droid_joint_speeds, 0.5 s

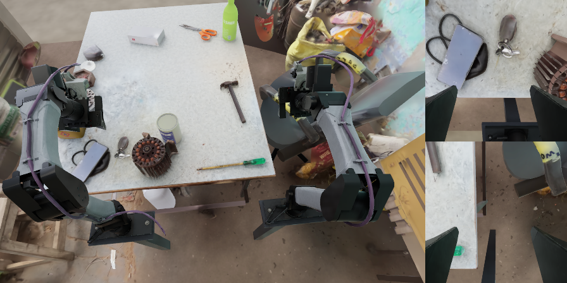R joints -6 69 63 -44 -4 -5, 306 -334 198, 65 0 -76, 0 -100 1, 86. L joints 15 85 86 -66 6 14, 302 377 217, 43 0 -90, -1 -100 0, 87. Camera -158 -12 861, 48 -3 -87, -9 -100 -2

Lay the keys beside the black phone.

[0.00, 0.00, 0.00, 0.00, 0.00, 0.00, 0.00, 0.00, -0.01, 0.00, 0.00, 0.01, -0.01, 0.00]
